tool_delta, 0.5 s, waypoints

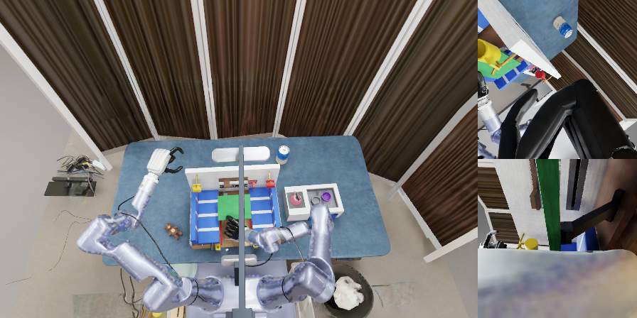R -55 1242 421, -52 -7 85, 1 100 9, 10, tips -16 97 115, -32 108 141, -31 77 88, -46 80 76, -61 81 63. L -241 1012 589, 87 45 22, 11 -61 78, 52, tips 22 87 123, 42 131 141, 32 81 73, 48 82 65, 64 82 55. Camera 1389, 0 86 51, 100 0 0

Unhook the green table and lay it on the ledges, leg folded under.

R490520484492500508490t500500500i500500500m500500500l500500500 L500500500500500500503t500501499i500499500m500500500
